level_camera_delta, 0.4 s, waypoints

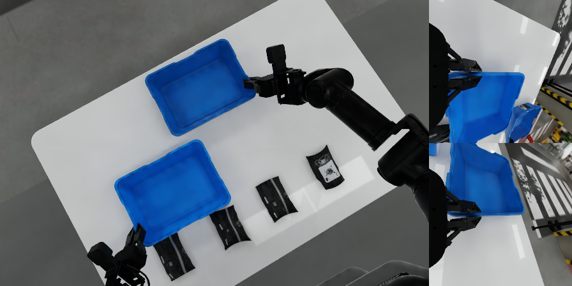R 109 1110 381, -52 78 35, 83 36 43, 12. L -245 1107 -109, 0 78 63, 82 -36 45, 12. Camera 1167, 0 99 15, 100 0 0

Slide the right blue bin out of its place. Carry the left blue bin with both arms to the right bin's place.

R496499500500500500488 L500502502500500500488
